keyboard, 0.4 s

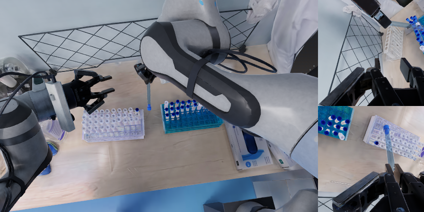R -32 655 315, -31 94 -14, -84 -34 -43, 11. L -155 657 300, 83 32 46, 12 70 -71, 38. Camera 979, 0 94 33, 100 0 0

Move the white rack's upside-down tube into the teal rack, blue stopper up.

R> d11 r2 w9 k9 e18 j12 x10 L> d19 w4 x1
